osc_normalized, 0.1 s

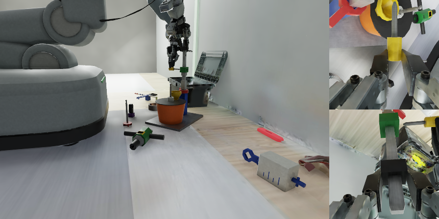R 428 76 350, 36 34 -87, -69 72 0, 28. L 375 137 255, -26 -59 -76, -57 -55 62, 15. Camera 107 -903 331, 21 94 -27, 98 -22 0

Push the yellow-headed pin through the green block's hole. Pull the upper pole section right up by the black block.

[0.000, 0.000, 0.000, 0.000, 0.000, 0.000, 1.00, 0.022, -0.012, 0.000, 0.004, 0.000, -0.006, 1.00]
